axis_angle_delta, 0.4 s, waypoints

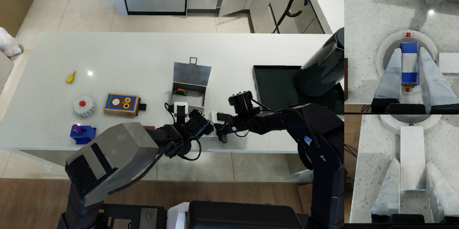R 331 -30 16, -3 82 -58, 100 4 0, 26. L 333 61 51, 60 1 -80, 3 -100 1, 16. Camera 72 74 691, 43 2 -90, 4 -100 0

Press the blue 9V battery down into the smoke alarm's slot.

right position: -0.2 -0.1 -0.2; rotation: -0.21 0.97 0.16 0.4; gripper: 0.0
left position: 0.0 0.0 -1.0; rotation: 0.62 0.77 0.17 0.4; gripper: 0.0
